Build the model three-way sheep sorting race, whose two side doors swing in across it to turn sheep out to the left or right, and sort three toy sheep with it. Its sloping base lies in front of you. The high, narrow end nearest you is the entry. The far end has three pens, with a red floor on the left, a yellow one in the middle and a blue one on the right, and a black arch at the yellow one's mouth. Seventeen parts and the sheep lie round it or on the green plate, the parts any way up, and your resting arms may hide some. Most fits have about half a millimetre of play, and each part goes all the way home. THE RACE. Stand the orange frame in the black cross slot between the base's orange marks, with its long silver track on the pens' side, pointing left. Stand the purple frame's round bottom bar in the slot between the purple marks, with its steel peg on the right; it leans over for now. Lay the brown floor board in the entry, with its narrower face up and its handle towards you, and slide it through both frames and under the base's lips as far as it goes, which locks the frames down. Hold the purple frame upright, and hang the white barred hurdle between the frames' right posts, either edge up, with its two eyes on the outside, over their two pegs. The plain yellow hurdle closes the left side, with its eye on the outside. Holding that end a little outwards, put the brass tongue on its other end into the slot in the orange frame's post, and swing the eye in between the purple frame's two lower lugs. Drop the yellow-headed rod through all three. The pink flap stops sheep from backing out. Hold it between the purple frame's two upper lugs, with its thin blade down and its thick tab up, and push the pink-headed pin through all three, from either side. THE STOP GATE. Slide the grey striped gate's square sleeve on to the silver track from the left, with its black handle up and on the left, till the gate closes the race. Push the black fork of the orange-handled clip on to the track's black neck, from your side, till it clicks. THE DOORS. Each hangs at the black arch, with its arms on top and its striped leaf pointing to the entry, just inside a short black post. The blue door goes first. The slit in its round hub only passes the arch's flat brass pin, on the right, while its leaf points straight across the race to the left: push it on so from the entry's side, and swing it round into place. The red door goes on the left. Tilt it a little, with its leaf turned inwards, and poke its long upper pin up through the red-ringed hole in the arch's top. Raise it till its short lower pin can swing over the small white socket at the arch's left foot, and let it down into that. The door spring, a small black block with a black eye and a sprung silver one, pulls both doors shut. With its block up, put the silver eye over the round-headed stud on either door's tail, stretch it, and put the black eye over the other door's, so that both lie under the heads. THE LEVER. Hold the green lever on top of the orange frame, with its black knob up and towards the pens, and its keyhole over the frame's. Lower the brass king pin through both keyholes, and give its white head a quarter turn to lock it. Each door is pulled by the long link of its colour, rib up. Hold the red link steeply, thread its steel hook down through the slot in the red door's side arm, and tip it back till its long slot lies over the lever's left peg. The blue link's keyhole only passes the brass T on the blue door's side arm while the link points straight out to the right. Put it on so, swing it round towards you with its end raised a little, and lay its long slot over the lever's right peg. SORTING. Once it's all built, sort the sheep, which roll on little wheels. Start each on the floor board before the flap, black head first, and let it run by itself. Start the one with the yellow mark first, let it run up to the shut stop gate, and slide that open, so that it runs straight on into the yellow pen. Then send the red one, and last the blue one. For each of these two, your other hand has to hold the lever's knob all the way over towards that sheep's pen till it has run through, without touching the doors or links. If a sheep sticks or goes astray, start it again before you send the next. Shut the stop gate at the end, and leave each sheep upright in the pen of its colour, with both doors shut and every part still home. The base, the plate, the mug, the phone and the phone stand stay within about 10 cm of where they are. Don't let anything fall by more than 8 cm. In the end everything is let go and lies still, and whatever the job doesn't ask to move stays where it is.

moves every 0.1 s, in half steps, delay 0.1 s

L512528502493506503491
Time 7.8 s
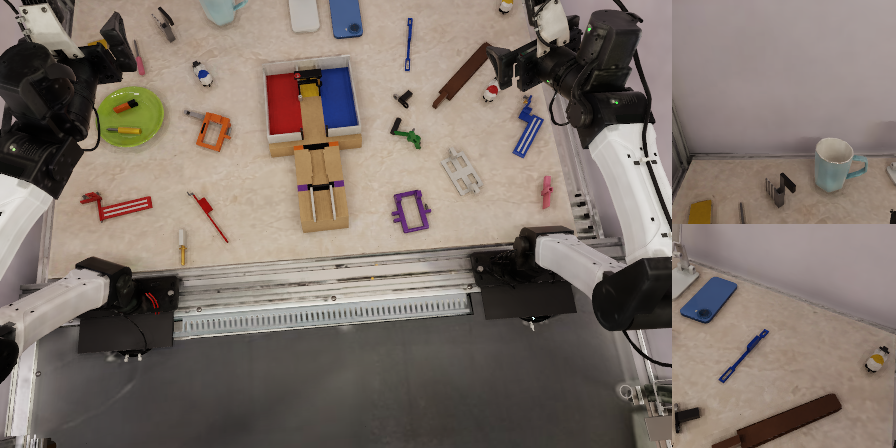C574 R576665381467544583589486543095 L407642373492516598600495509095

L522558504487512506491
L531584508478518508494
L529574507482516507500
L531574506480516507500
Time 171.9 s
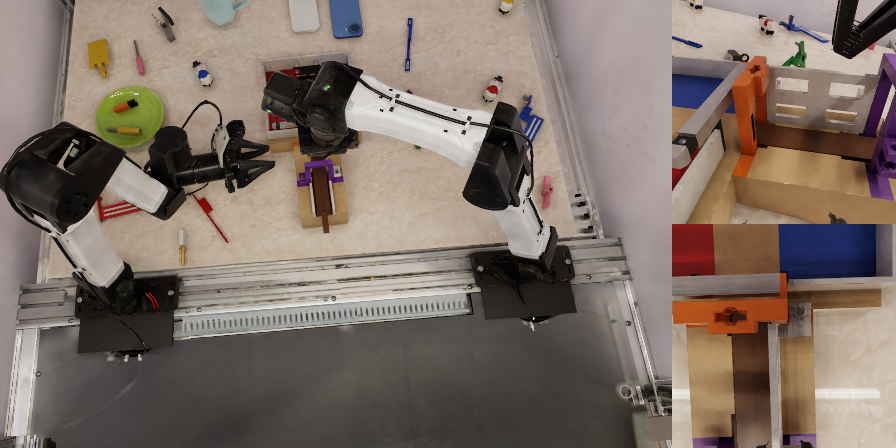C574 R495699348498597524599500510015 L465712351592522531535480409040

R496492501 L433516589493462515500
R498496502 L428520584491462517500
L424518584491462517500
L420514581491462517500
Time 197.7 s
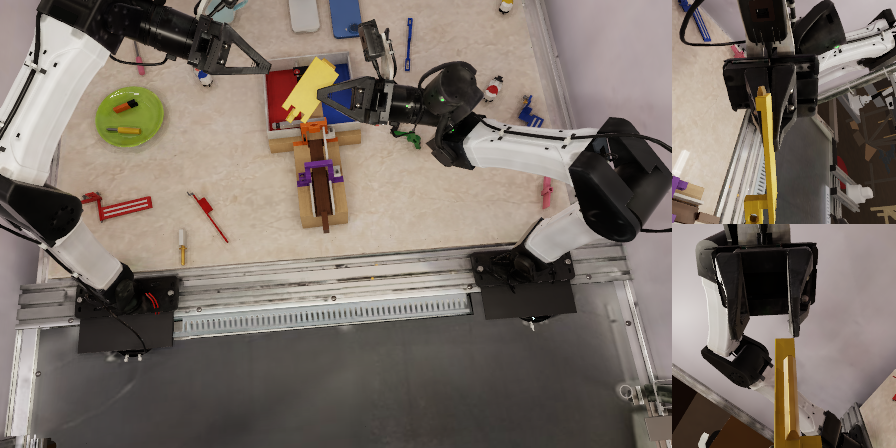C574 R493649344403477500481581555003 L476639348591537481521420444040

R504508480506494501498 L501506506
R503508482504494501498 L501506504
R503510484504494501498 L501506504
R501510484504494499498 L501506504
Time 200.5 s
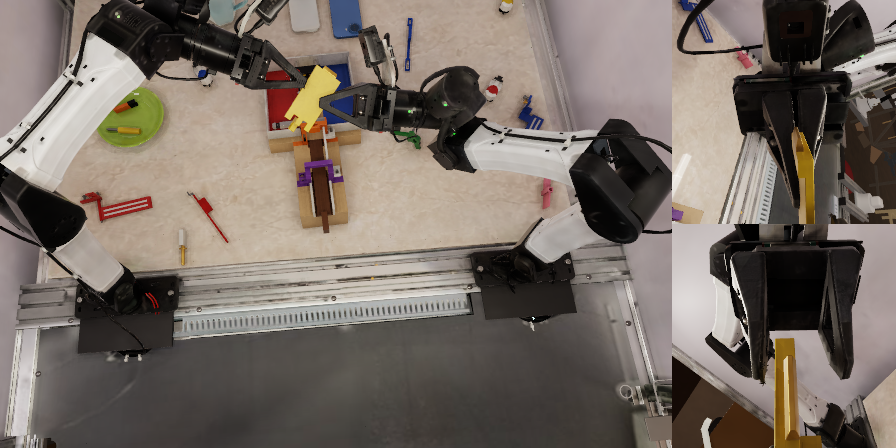C574 R494650341403476496478579557003 L488647347591538482522421443040

L515488486
L515486484
L513490484
L509488485
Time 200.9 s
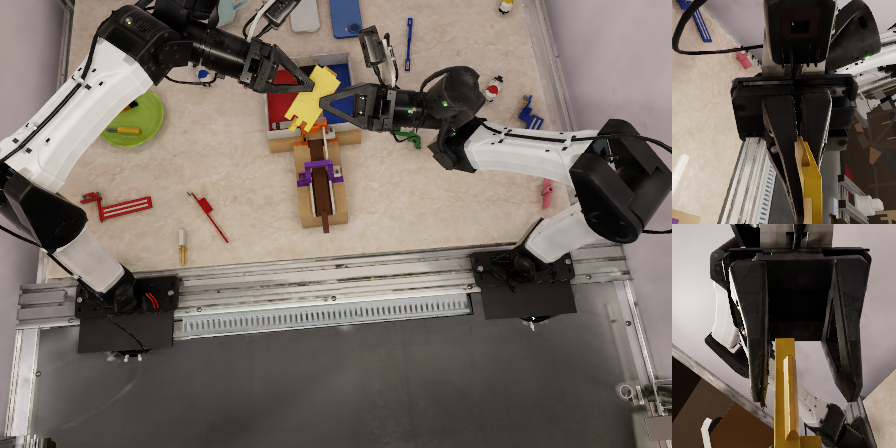C574 R494650341403476496478579557003 L491649346591538482522420444040

L504482489
L500478490
L498476489
L496476489
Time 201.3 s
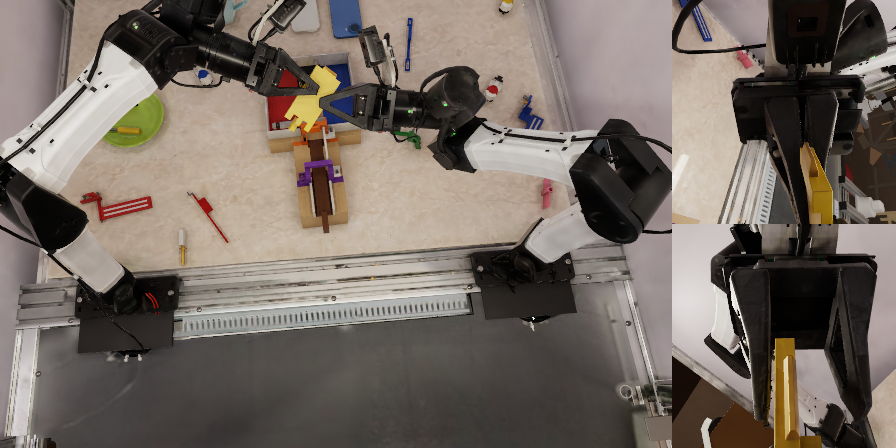C574 R494650341403476496478579557003 L492650346591538482523420444040

L496478489
L496478489
L498484491
L499494496
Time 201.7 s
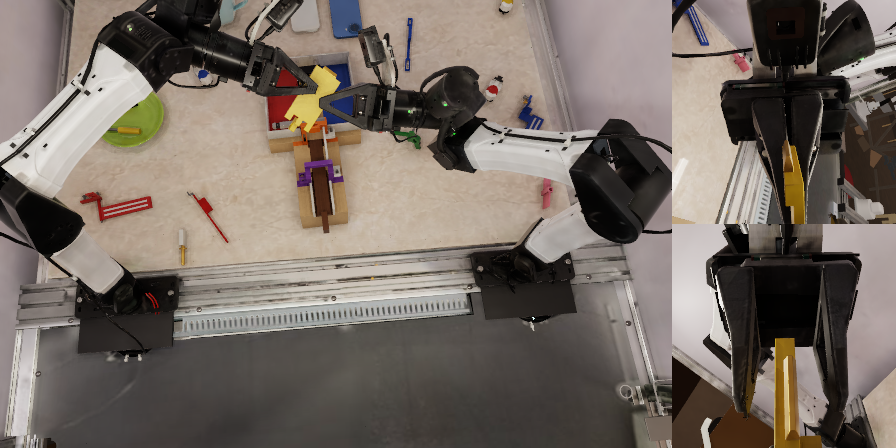C574 R493650341403476496478579557003 L492647345591537483522421443040

L502504500
L502508502
L502508502
L502506502
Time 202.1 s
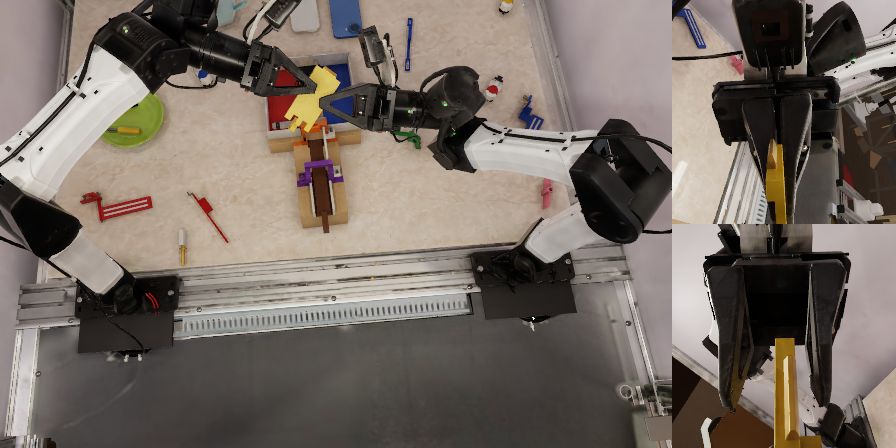C574 R493650341403476496478579557003 L491646344592537483521421443040

L502506502
L502506502
L502506502
L502506502
L502506502
L502506502498502502460
L502506502498502502460
L502504502498502502476
hold
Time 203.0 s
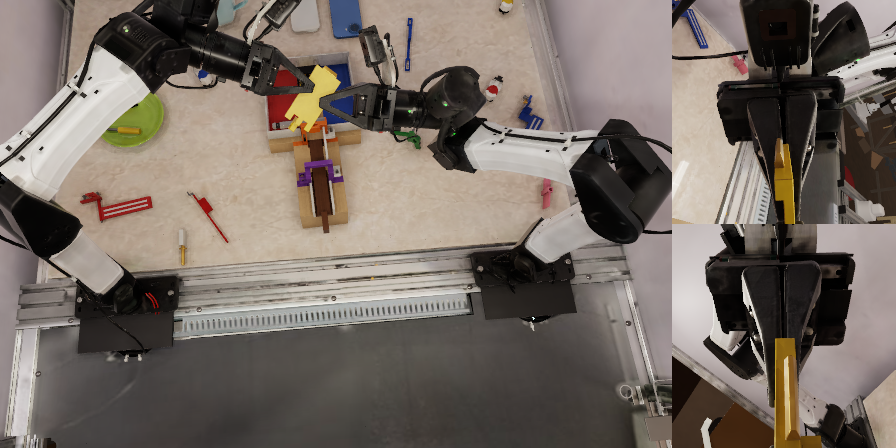C574 R494649341403476496478579557003 L491646345591537484522421443004

hold
hold
hold
hold
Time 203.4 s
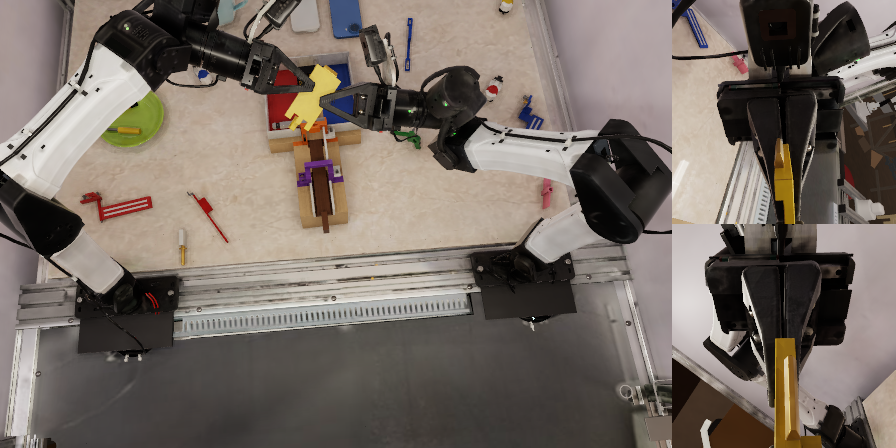C574 R494649341403476496478579558003 L492646345591537483522421443004

hold
L501502496
L501502496
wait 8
R498502500500500500514
R498502500500500500512
R498502500500500500510
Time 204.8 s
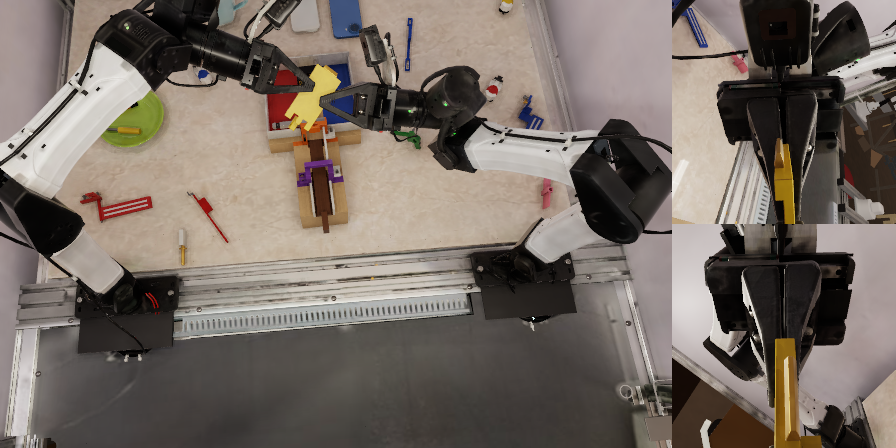C574 R494649342403476496478579557015 L492647344591537482521420444004

L495496503
L493492507504496499497
L493492507504496499497
R524508502 L495492505504496499497
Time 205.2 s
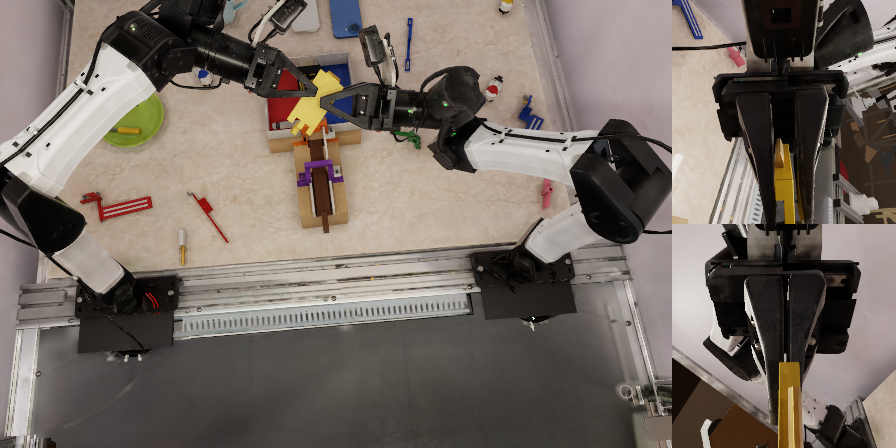C574 R494649341403476496478579557015 L492648344591538480521419445004

R550514503502500500500 L495490503506498499497
R563534512507508495500 L496508511500490512497
R570542519511516494500 L496528520495480526497
R548556517517520487500 L498534522492476535497
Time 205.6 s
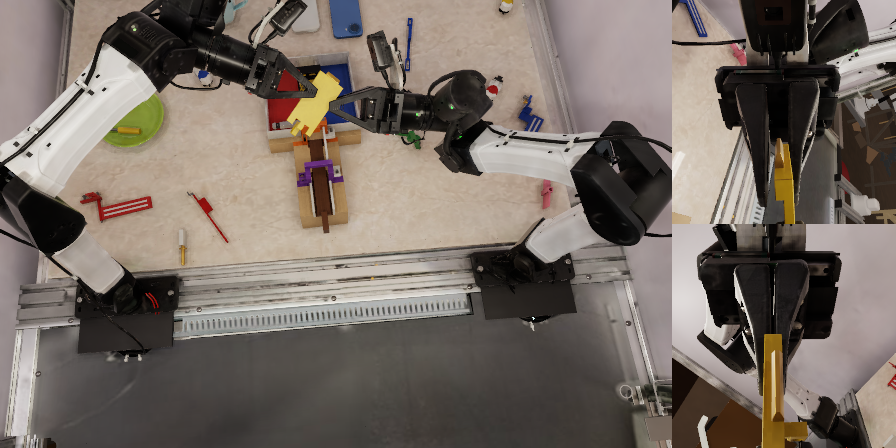C574 R498654342402479498481580557015 L492649344590540482524420446004

R526576511522520480500 L499538526490472541497
R511572508522518480500 L502540523489476539497
R508580510521520475500 L499548518488476543497
R508586510524522472500 L493550517490474545497
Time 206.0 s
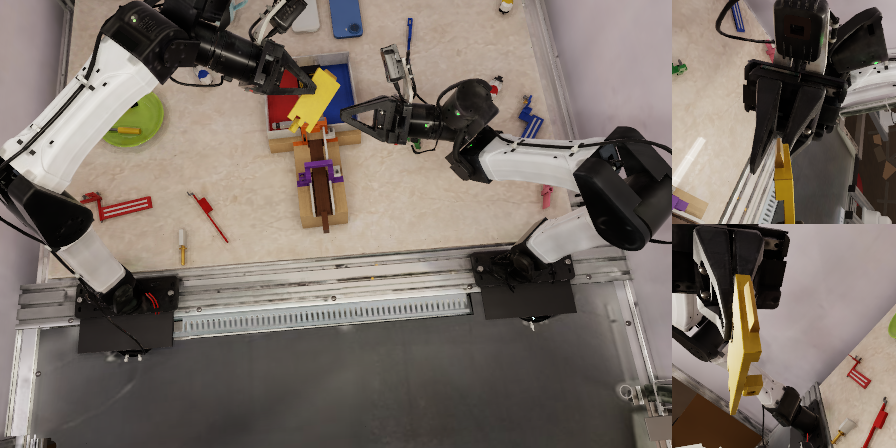C574 R502664344401487504492577564015 L492652347585551489541422452004

R507586507522522471500 L490544519492476541497
R510594502522518467500 L487550516494476544497
R512594500525516466500 L485558517496474546497
R514586501522514467500 L485558517496476544497
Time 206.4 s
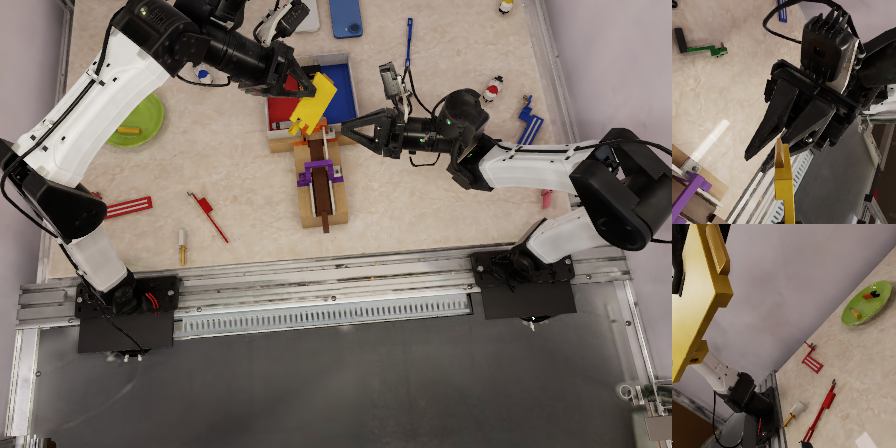C574 R502676344401500511508571570015 L491656348576565494557429459004

R517590495523512466500 L481568517497474548497
R520594489523510466500 L478576520499474551497
R520578491518508471500 L478566518500478543497
R525580488518504469500 L474576518504478543497
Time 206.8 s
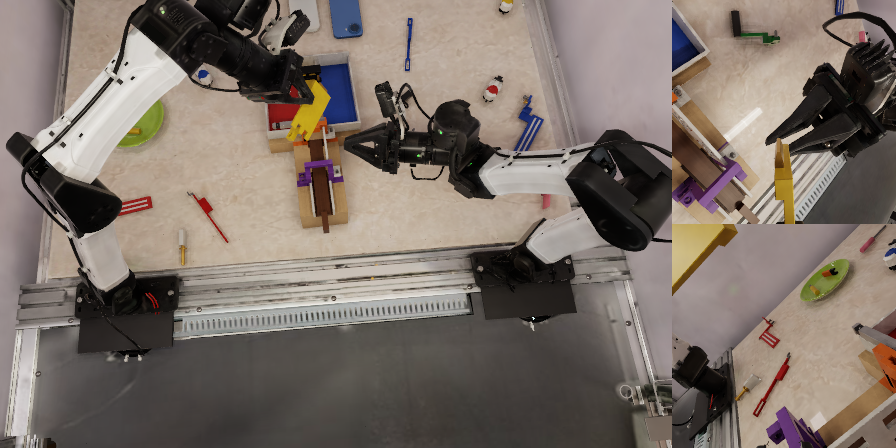C574 R504689342402515515521562575015 L490664350562578500574441467004

R527582489520504467500 L470584519506478544497
R527574489518502471500 L474576518507480540497
R520554489512502478500 L471588513505482542497
R513528498508502487500 L467594512505484542497
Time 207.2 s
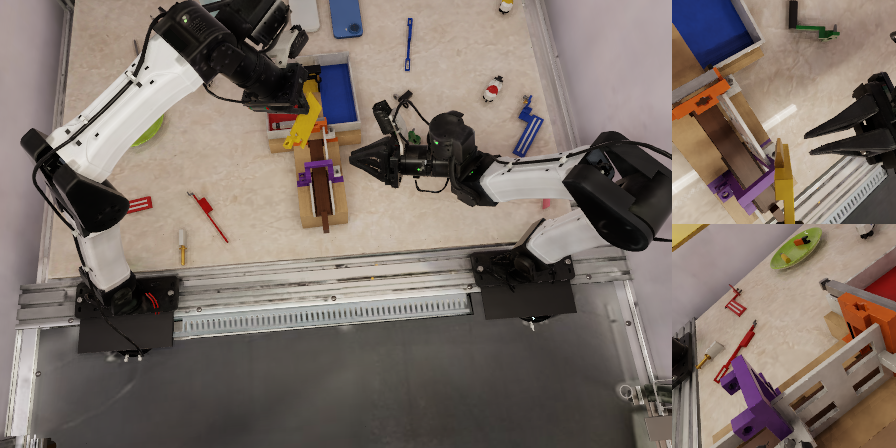C574 R507699340405527518530553579015 L487673351549587505584455472004

R508514499507502493500 L466598510505484542497
R506510499 L464602510507486542497
R505508497 L466596510511486541497
R507506497 L473576513510488532497
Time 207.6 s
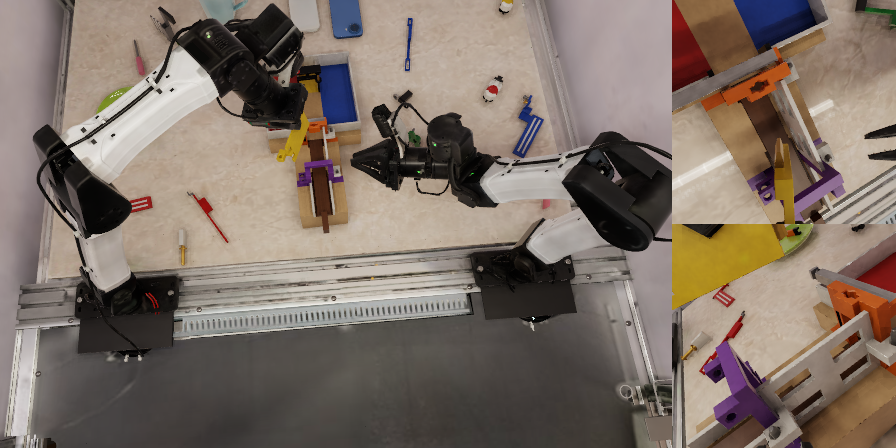C574 R507701341406530519532549581015 L482688349530595506593472477004

R505506497 L473570511511490530497
R504502499 L473564511511492528497
L476556510510492524497
R500496500 L479556506510494524497
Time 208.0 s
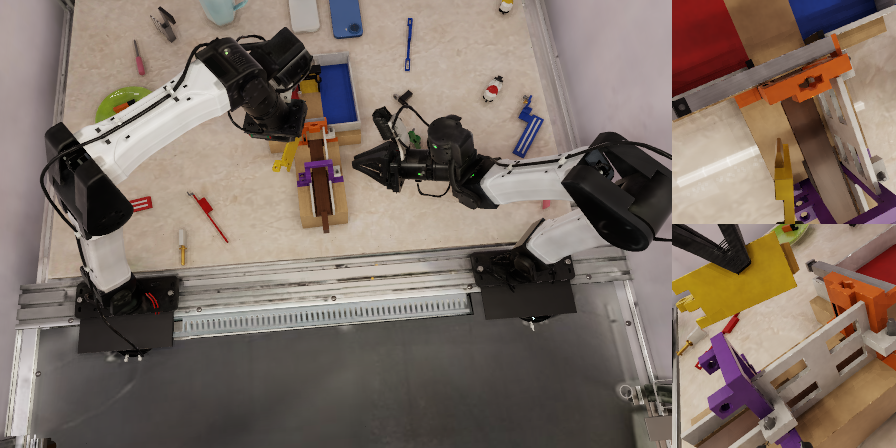C574 R508703340407531519533549581015 L479696348520598508596482479004

R500494502 L482550509510494522497
R500494502 L486542510511494520497
R500494502 L488544508509496518497
R500494500 L490542508507496516497
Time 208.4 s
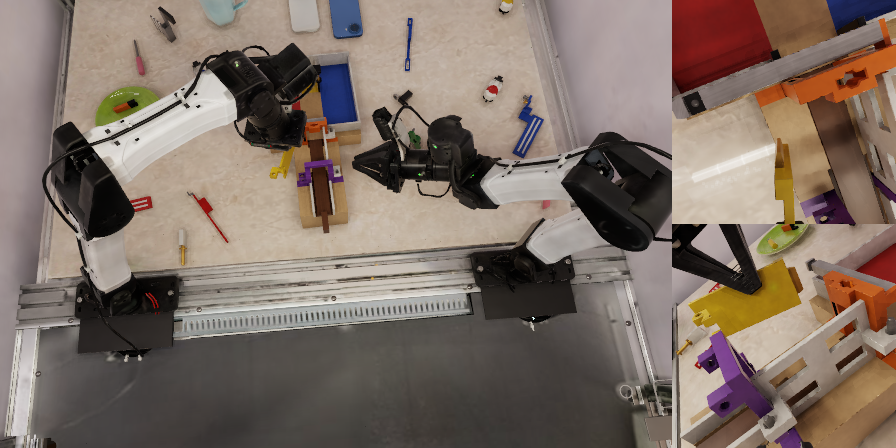C574 R508703340407531519533549581015 L477701348513599510597489481004

R500494502 L491542506507496516497
R500496502 L495538507506496513497
L499536508506498511497
L501534506504498511497
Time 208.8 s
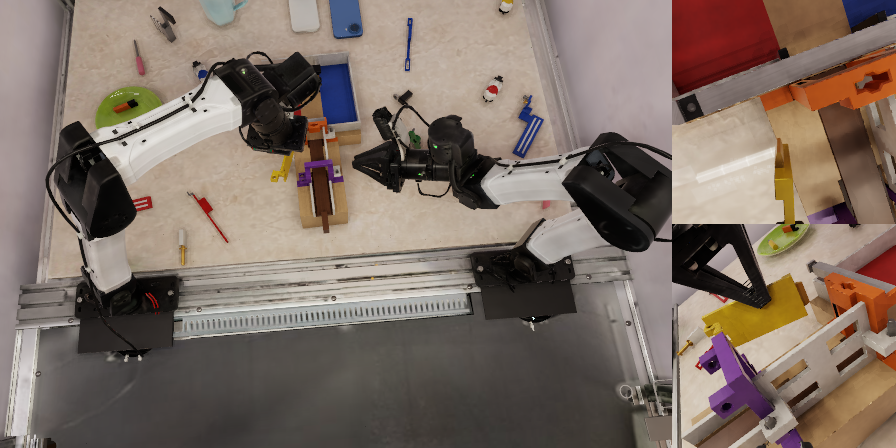C574 R508702340407531519533549581015 L477705347511599511598491481004

L499536506504498511497
L497536506504498513497
L495532505504498513497
L493526505504498511497
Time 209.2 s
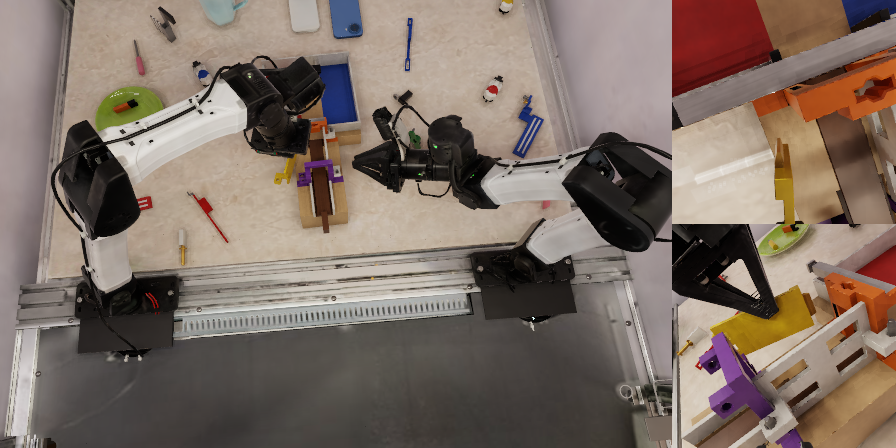C574 R508702340407531519533549581015 L478707347511599511598491481004

L491520506504498511497
L491518506504498511497
L491514506504498511497
L491514506504498511497
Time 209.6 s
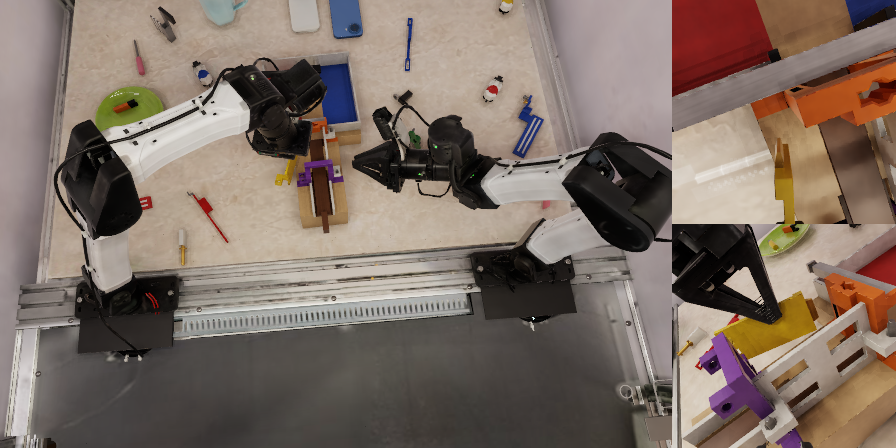C574 R508702340407531520533549581015 L478708347510599511598492481004

L491514504504500509497
L493508503503500507497
L496502501
hold
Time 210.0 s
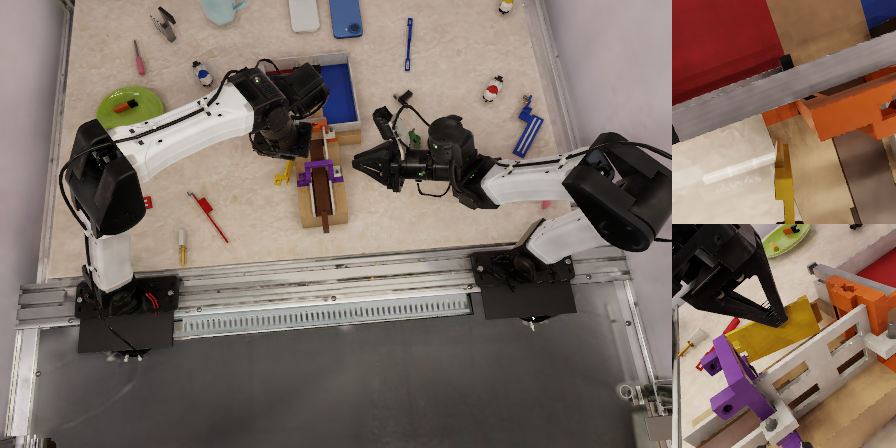C574 R508702340407530520533548581015 L477710348506599513598496482004

hold
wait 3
L502500498
hold
L502500498
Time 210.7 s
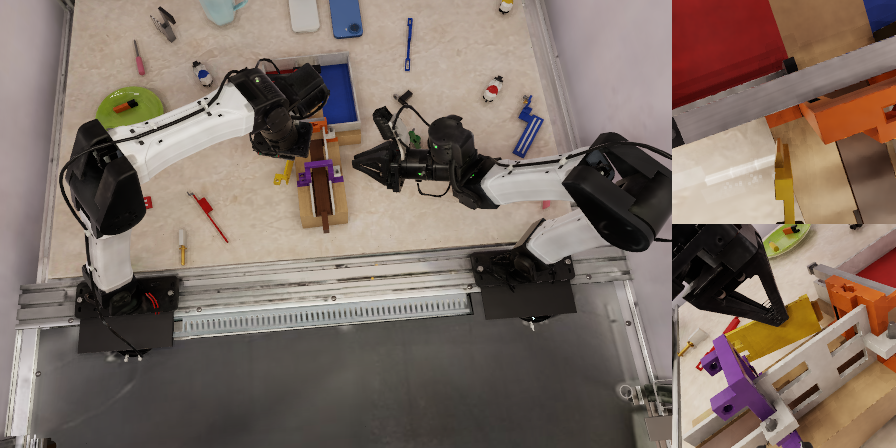C574 R508702340407530520533548581015 L477710348506599513598497482004

L504498499
L506494501
L508494501500498498497
L510494502
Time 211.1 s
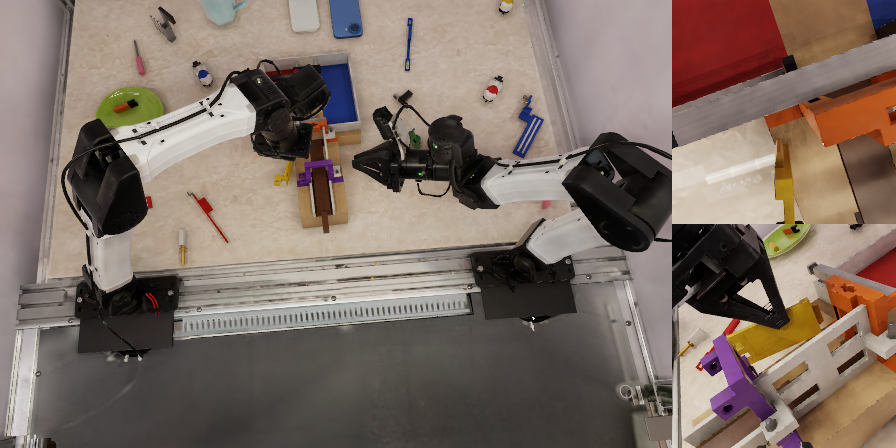C574 R508702340407530520533548581015 L478710348506599513598497482004

L510496502
L508500499
L508500499500496500497
L510500502
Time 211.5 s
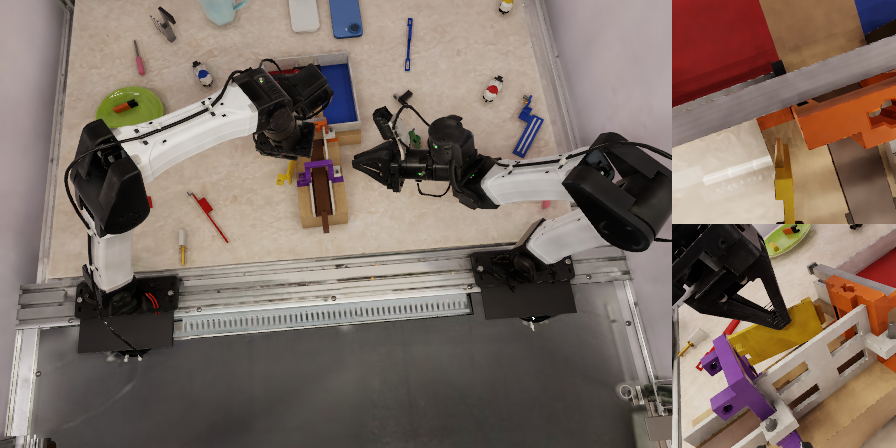C574 R508702340407530520533548581015 L479710348506599513598496482004

L512498502
L511500504
L512500502
L512500502
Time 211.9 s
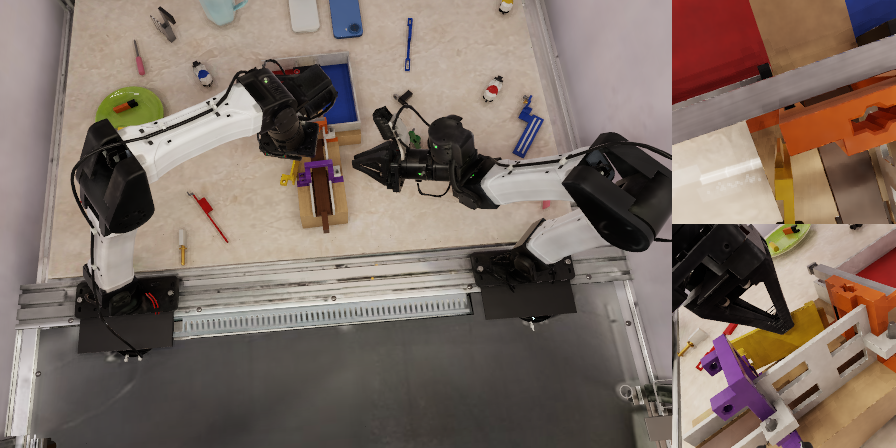C574 R508702340407530520533548581015 L480710348506599513599496484004

L509498504
L507498505
L503498507
L503498507
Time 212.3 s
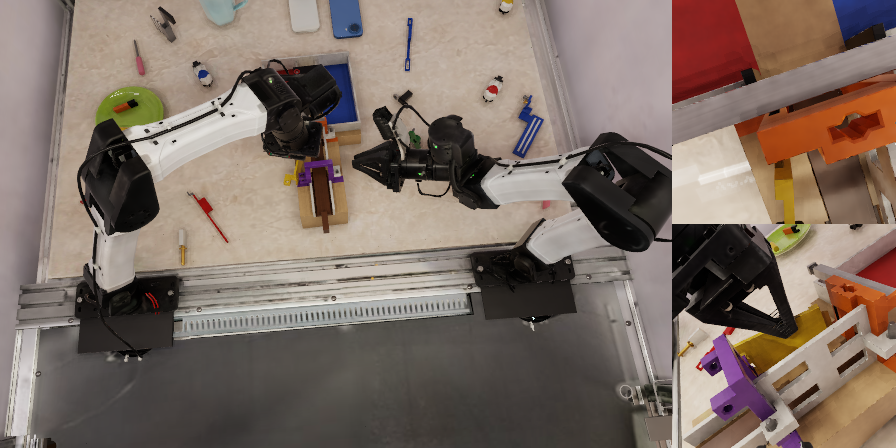C574 R508702340407530520533548581015 L482711348506599513599496484004

L503500507
L503500507
L503498507
L501498504
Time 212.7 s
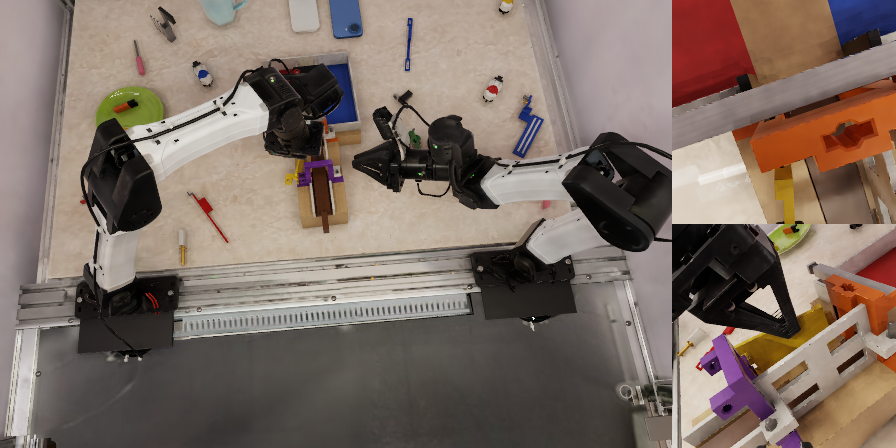C574 R508702340407530520533548581015 L483711349506599512599496484004

L501496504
L499498504
L499498504
L499498504
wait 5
L496500501502498502497
hold
hold
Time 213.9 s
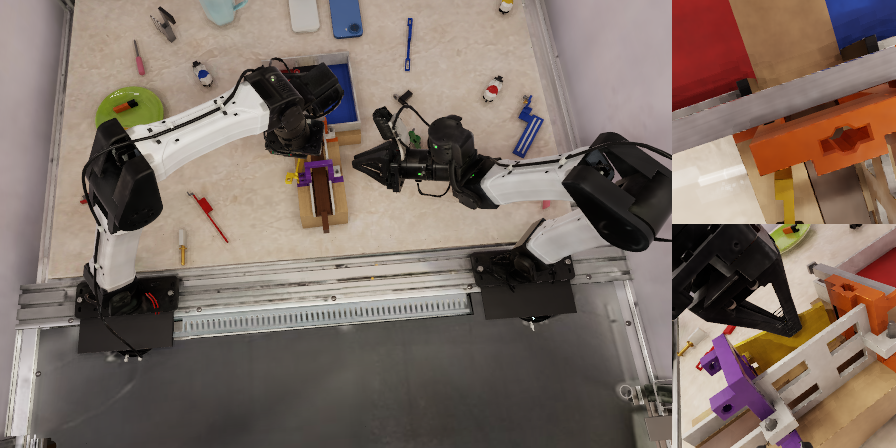C574 R508702340407530520533548581015 L483711349506599513599497484004

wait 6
L502500500
L502500502
L501500504
L501500504
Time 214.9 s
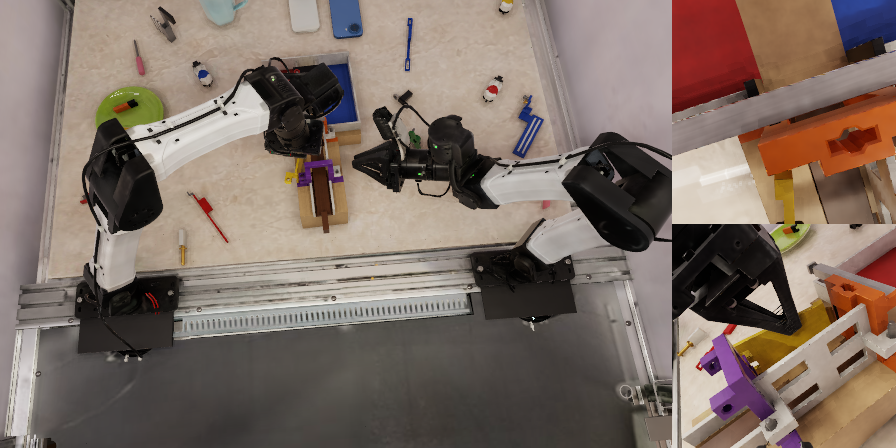C574 R508702340407530520533548581015 L482711349505599514599497485004

L501502506
L499502506
L499502508
L501502508
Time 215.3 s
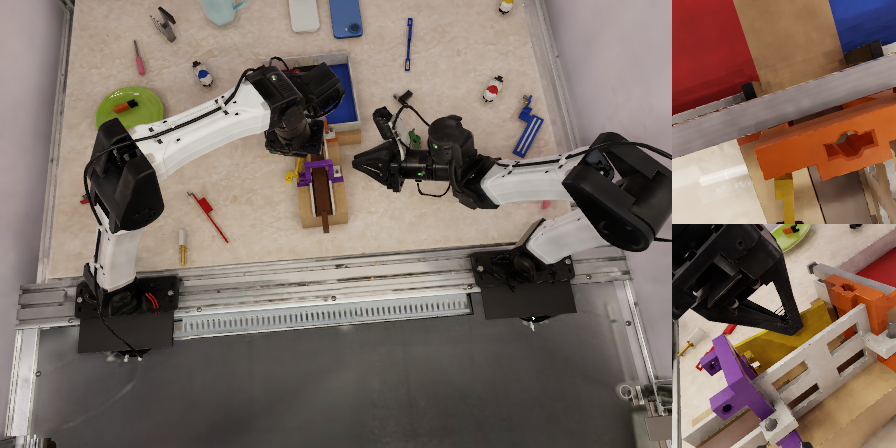C574 R508702340407530520533548581015 L483711350505599514599497485004

L501500508
L500500510
L500500510
L500500512
L498502512
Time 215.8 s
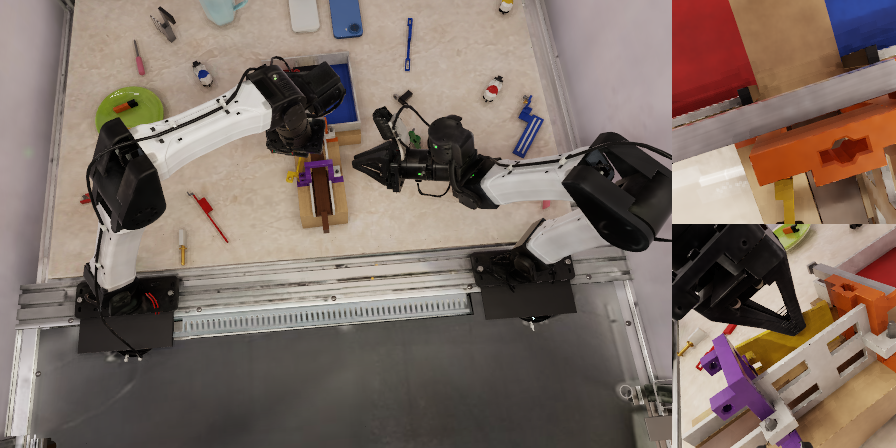C574 R508702340407530520533548581015 L483711350505599514599497485004

L496502509
L497502508
L497502508
L497502508
L497502508
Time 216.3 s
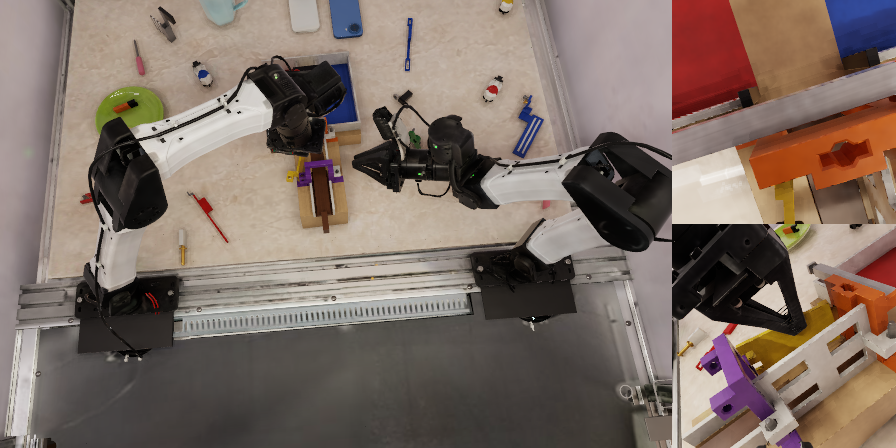C574 R508702340407530520533548581015 L483711350504599513599498485004

L499500506
L499500506
L499500506
hold
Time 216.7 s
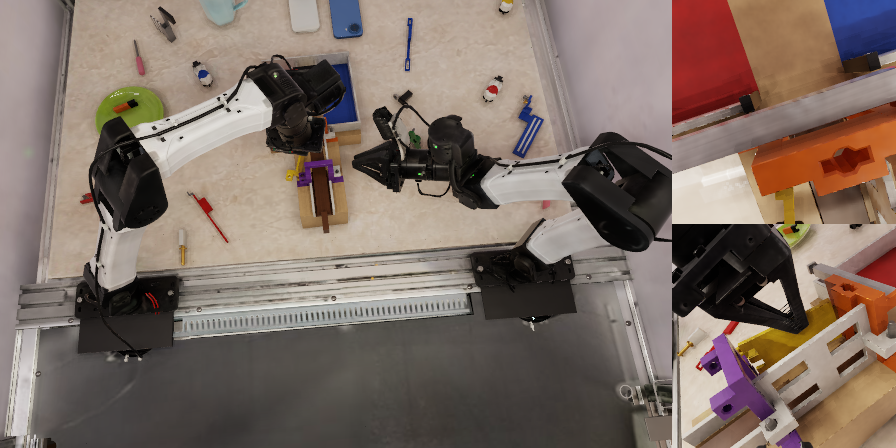C574 R508702340407530520533548581015 L483711351504599513599498484004

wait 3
L498500500500498502497
L500500500500494502497
L500500500500494502497
L500502500500494502497
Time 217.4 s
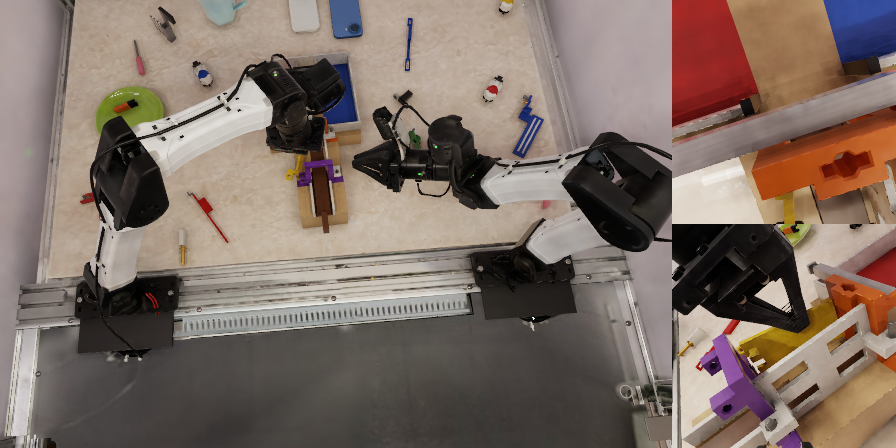C574 R508702340407530520533548581015 L483711351504599513599498484003

L498502498500494502497
L500502498500494502497
L500502498502494502497
L500502498502494502497
